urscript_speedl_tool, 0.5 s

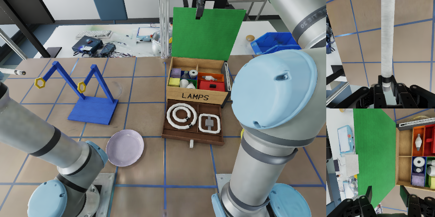R 157 308 742, 6 91 42, -14 42 -90, 60. L -860 389 492, -12 93 36, -14 34 -93, 19. Camera 750, -2 83 55, 100 2 0

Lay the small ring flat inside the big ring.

speedl(in_tool([0.051, -0.071, -0.001, 0.00, 0.00, 0.00]), a=5) # right
rq_move(82) # right
speedl(in_tool([0.000, 0.000, 0.000, 0.00, 0.00, 0.00]), a=5) # left
rq_move(255) # left
